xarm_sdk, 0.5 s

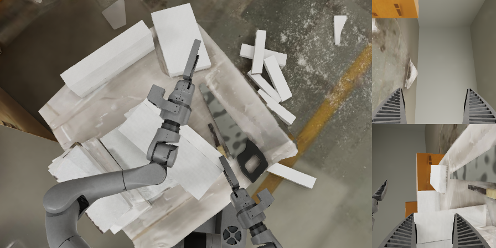R 372 -61 178, 83 51 -24, -20 -13 -97, 68. L 696 75 397, 98 -21 1, -1 0 100, 113. Camera 291 66 1442, 16 2 -99, 10 -99 0
right.set_servo_cartesian([372.1, -60.6, 177.9, -104.0, -0.3, -58.4])
right.set_gripper_position(483)
left.set_servo_cartesian([695.7, 74.6, 397.5, 89.7, -0.3, 77.7])
left.set_gripper_position(797)

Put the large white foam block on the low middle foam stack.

right.set_servo_cartesian([369.2, -56.1, 163.3, -103.9, -0.3, -57.9])
right.set_gripper_position(199)
left.set_servo_cartesian([695.6, 74.7, 397.3, 89.7, -0.3, 77.7])
left.set_gripper_position(805)
